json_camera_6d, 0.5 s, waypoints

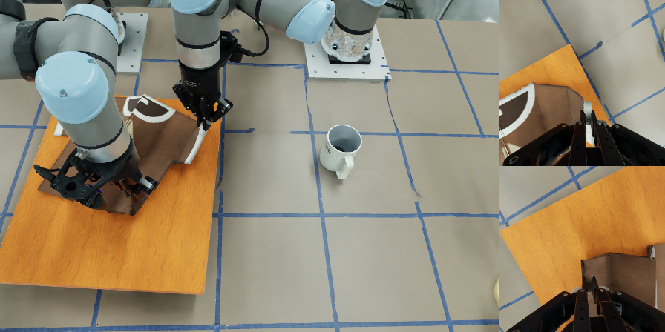R -223 52 699, -4 50 86, -90 -40 19, 11. L -98 -93 785, -5 59 80, 87 42 -26, 11. Camera 799, 7 -49 -87
{"right": {"position": [-0.223, 0.052, 0.699], "rotation": [-0.439, 0.767, -0.468, -0.898, -0.396, 0.193], "gripper": 0.011}, "left": {"position": [-0.098, -0.093, 0.785], "rotation": [0.492, -0.684, 0.539, 0.869, 0.424, -0.255], "gripper": 0.011}}

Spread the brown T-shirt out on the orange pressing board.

{"right": {"position": [-0.285, -0.012, 0.600], "rotation": [-0.779, 0.520, -0.351, -0.627, -0.648, 0.432], "gripper": 0.000}, "left": {"position": [-0.125, -0.129, 0.641], "rotation": [0.812, -0.456, 0.365, 0.583, 0.598, -0.550], "gripper": 0.000}}
